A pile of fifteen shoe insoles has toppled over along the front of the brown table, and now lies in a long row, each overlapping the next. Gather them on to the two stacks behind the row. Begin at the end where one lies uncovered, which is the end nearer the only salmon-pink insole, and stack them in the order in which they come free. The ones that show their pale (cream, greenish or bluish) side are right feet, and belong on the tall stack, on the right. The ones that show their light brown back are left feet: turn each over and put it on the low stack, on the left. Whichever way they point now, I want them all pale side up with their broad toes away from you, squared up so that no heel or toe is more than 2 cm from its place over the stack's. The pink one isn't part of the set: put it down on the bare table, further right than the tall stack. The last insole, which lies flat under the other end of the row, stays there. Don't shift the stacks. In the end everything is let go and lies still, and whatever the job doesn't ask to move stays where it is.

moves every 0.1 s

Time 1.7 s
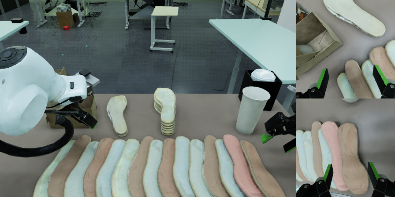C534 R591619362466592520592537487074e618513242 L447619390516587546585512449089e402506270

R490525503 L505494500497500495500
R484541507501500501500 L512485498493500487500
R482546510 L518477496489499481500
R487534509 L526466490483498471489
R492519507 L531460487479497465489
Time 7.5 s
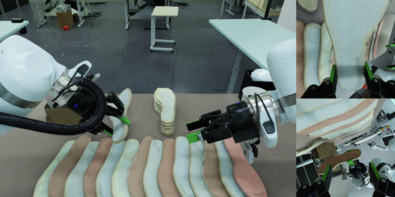C534 R528605361411545503485476404076e614506267 L482608368563578505577437513055e390507274

R541512501545482477500 L494512517495494529490
R541512501543480477500 L493514518494493531490
R541513502540476475500 L493516522495493535490
R541513502539474474500 L493517525496494537490
R541511501536471472500 L491520540497496527490
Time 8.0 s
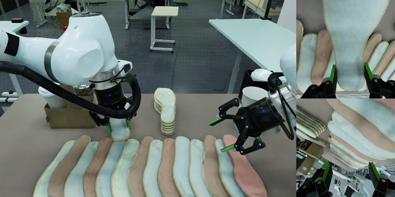C534 R549611362434573516536550421076e618509252 L479617379509600500596492526055e411508285

R542512501533469472500 L491521552499498515490
R543512501529467470500 L487525559500499505490
R543512502527465469500 L489524559
R541511501522465469500 L494523547
R539510502519466471500 L495525535
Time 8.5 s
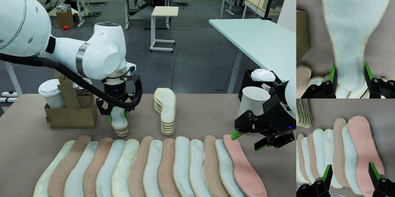C534 R571617363466590527593537493076e617512242 L473631406500600499596501527055e426518305

R529507502512476478500 L499518516
R519505501507485486500 L500511507
R507502500503492493500 L500503501
R503500502
hold
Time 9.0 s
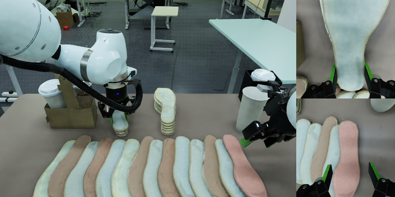C534 R578619364477593529597519515076e615513240 L473636408500600499596500527055e428521309

L499499501
hold
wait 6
R498508501 L499499502
R496516503 L499499504
R492530507500500501500 L499499504500500501520
